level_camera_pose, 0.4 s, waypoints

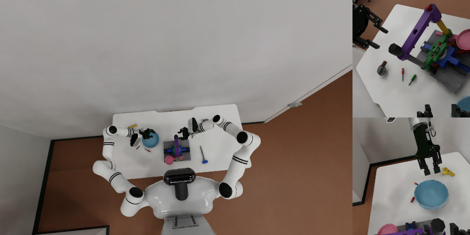R 15 1101 287, -71 70 -8, -1 11 99, 37. L -192 1152 307, 66 74 13, -53 59 -61, 37. Camera 1396, -1 93 36, 100 1 0
R504775322429570492499511599037 L452788327566574513447559439037

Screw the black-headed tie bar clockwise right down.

R499774321470595497512507599037 L452788327566573513447559439039
